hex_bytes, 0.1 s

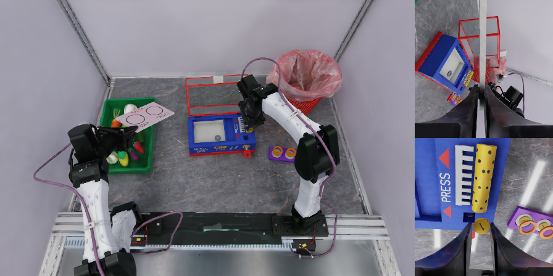R 150 819 515, -2 95 30, 98 -4 20, 21. L -267 680 425, 23 42 88, 11 -91 40, 6. Camera 949, -2 87 49, 100 3 0

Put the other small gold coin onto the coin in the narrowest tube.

78F88480C8277CB7B6D34800800800800800800FFF
